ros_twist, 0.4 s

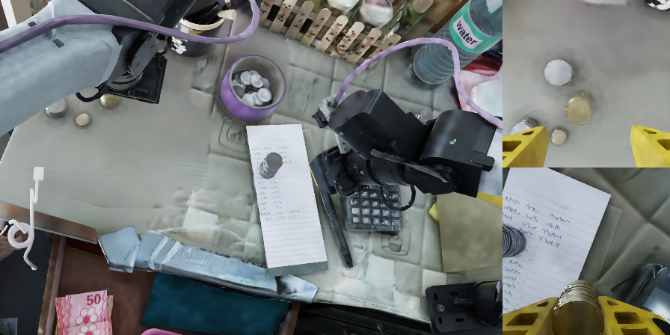R 222 -136 69, 30 11 -95, 43 -90 3, 25. L 342 168 91, 34 -3 -94, -19 -98 -4, 57. Camera 4 192 722, 30 -29 -91, -9 -96 27

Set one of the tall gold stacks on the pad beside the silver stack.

right_twist: {linear: {x: -0.003, y: 0.021, z: -0.030}, angular: {x: 0.00, y: 0.00, z: 0.06}}
right_gripper: {position: 0.000}
left_twist: {linear: {x: 0.013, y: 0.016, z: -0.039}, angular: {x: -0.01, y: -0.01, z: 0.03}}
left_gripper: {position: 0.058}
